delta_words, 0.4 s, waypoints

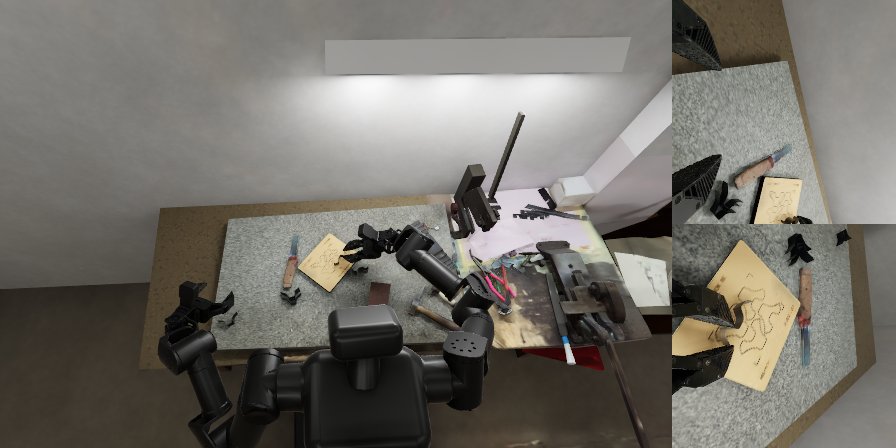R 7 1342 630, -73 67 11, 15 0 99, 24. L -424 1222 454, 25 59 77, 95 1 -32, 95. Camera 1393, -2 87 50, 100 2 0

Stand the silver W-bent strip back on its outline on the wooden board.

R left 1 down 9 near 2 tipaway 0 close 24
